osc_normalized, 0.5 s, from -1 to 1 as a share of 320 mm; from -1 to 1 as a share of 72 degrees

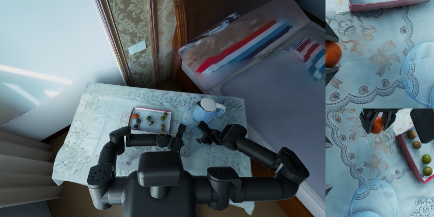R 308 -264 142, 26 34 -90, 79 -62 0, 50. L 300 -115 54, 30 -13 -94, -40 -92 0, 36. Camera 24 -17 1221, 42 0 -91, -1 -100 -1

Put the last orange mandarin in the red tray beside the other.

[0.000, 0.000, 0.000, 0.000, 0.000, 0.000, 0.04, 0.259, 0.296, 0.105, -0.002, -0.002, 0.073, 0.45]
